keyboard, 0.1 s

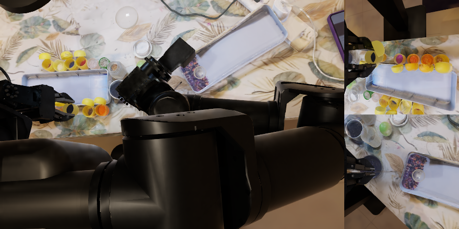R -162 748 147, 0 100 0, 72 0 -70, 6. L -412 706 125, 20 98 2, -6 -1 100, 31. Camera 811, -18 97 14, 98 18 0

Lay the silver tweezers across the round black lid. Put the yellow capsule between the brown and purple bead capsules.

R> a4 f2 x6 L> a3 f1 q2 x11
